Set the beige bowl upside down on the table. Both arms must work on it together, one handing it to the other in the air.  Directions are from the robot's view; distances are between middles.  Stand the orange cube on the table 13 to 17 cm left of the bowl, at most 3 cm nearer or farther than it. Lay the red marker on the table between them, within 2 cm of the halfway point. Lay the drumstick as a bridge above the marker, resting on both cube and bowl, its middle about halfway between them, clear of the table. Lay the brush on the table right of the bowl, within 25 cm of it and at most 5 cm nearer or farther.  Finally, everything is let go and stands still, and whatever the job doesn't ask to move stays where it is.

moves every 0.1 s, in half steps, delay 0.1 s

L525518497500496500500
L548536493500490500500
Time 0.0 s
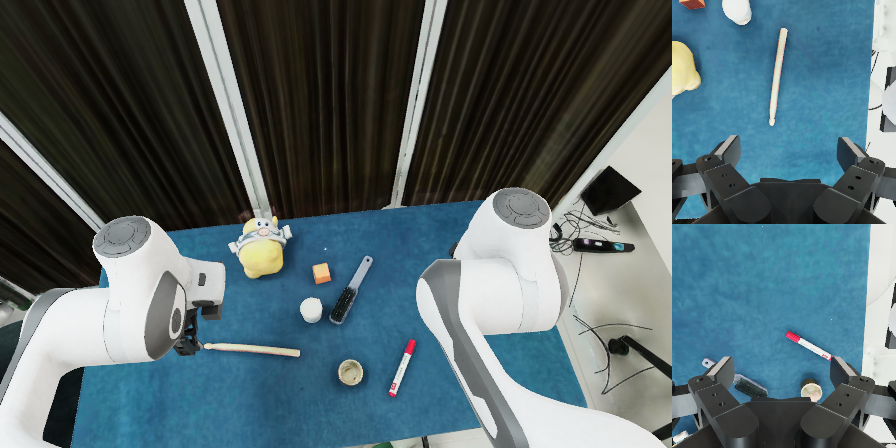C561 R556703320499600501508502400085e566619201 L435706307502600497506496400085e441618192

L549536493500490500500
L566550489500488500500
L572558488500486500500
L579562487502484500500
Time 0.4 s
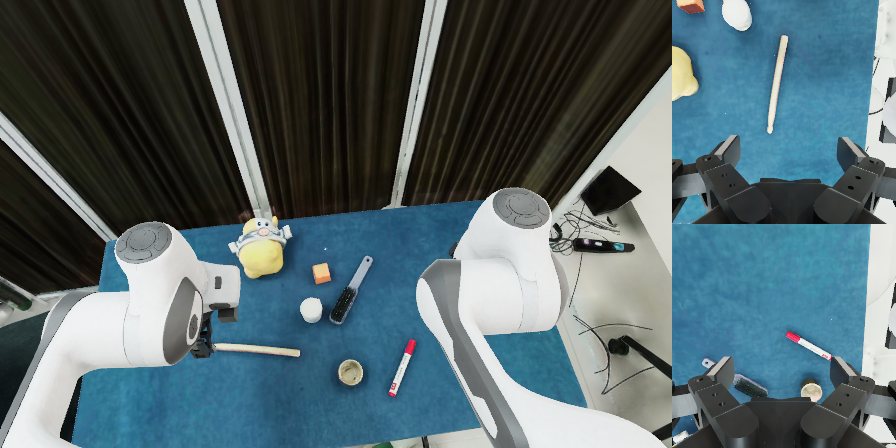C561 R556703320499600501508502400085e566619201 L443712307501600497511497401085e442618192

L583568485500482500500
L585570484500482500500
L583570485500482500500
L585572486498482500500
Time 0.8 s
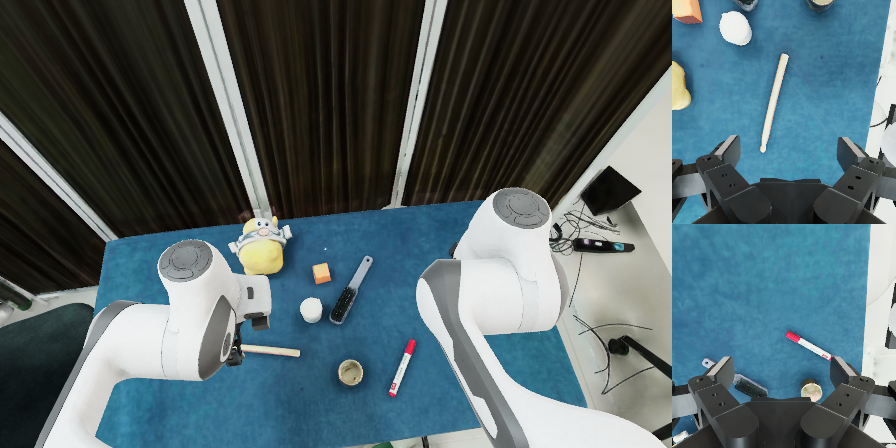C561 R556703320499600501508502400085e566619201 L454718305501600499518499402085e442618192

L585574488498482498500
L585574488498482498500
L585574488498482500500
L585574486496482499500
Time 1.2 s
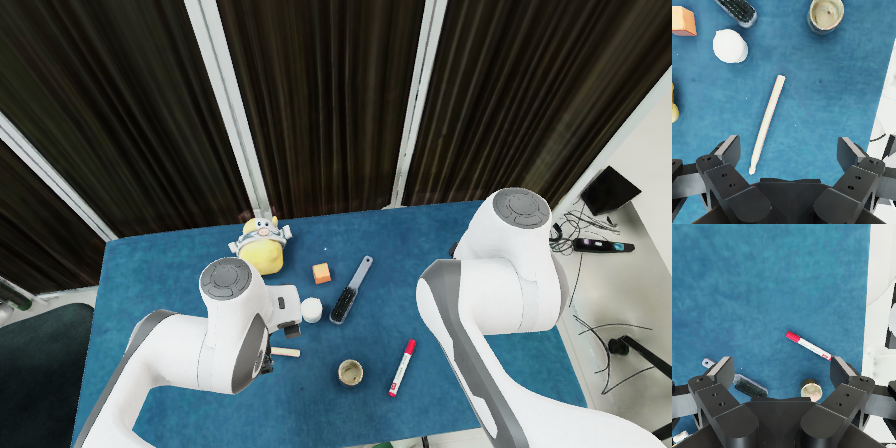C561 R556703320499600501508502400085e566619201 L465727303501600500525500403085e443617196

L585574486496482499500
L585574486496482499500
L587576486496480497500
L585576486496480497500
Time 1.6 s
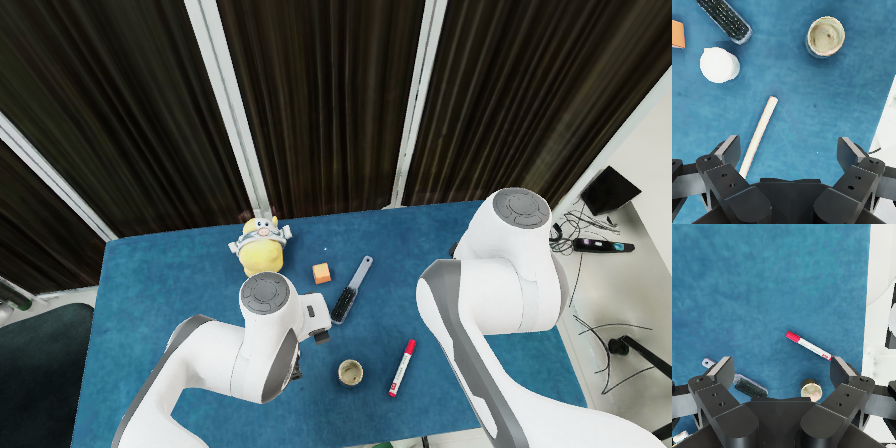C561 R556703320499600501508502400085e566619201 L477735302500600501532501405085e445614203

L587576484496480497500
L587574484496482497500
L589572484494482497500
L589568486494482497500
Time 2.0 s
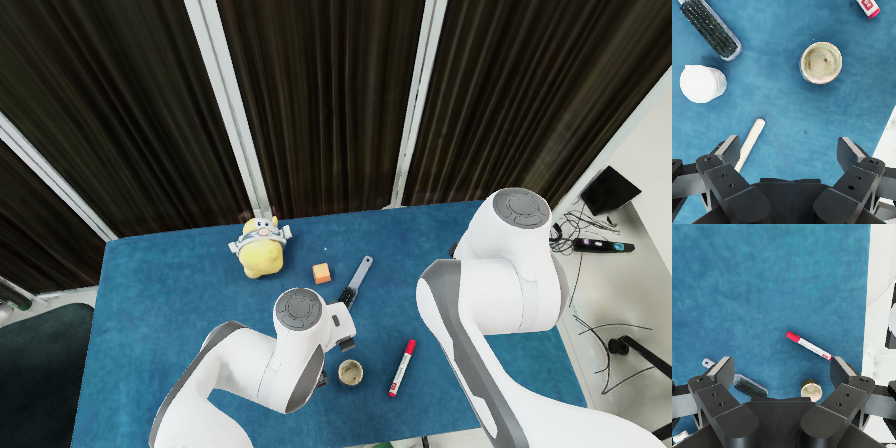C561 R556703320499600501508502400085e566619201 L487744300499600502540502408085e448613212

L584562490494484497500
L572556492494486497500
L555548498494488499500
L544542500496490499500
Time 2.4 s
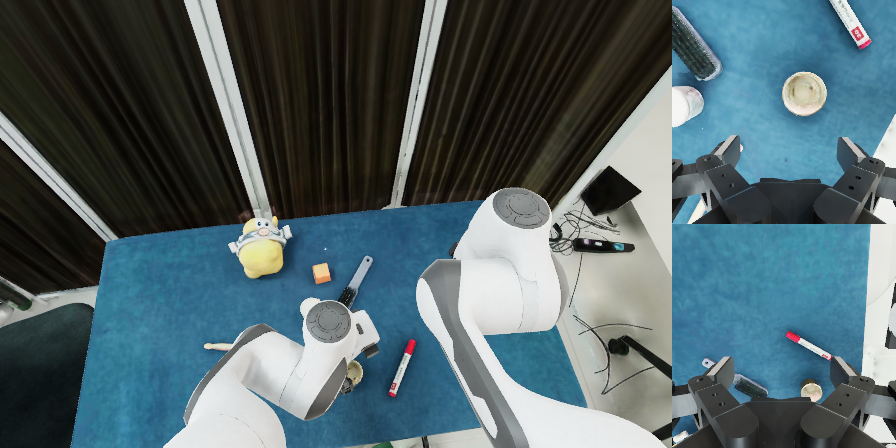C561 R556703320499600501508502400085e566619201 L498751298501600501546501411085e451612222

L536536503496492499500
L532532503496492499500
L528528500496494499500
L526526500496494499500
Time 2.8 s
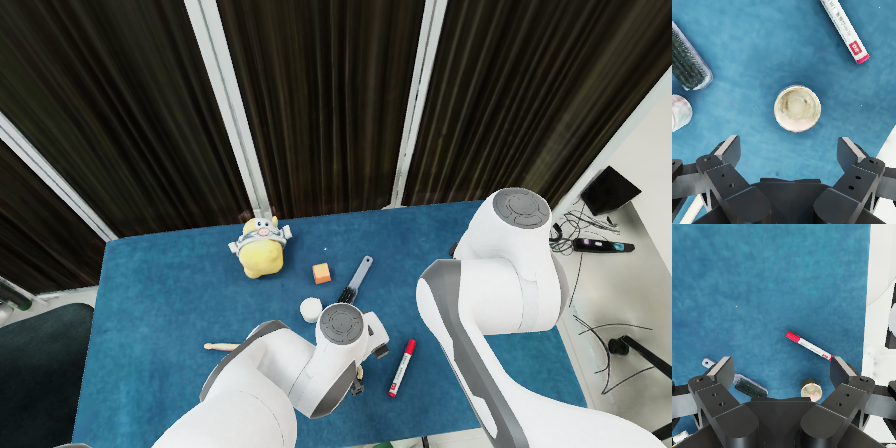C561 R556703320499600501508502400085e566619201 L502754298500600501549501413085e452612229

L524526499498494500500
L524526499
L523524497
L518520499
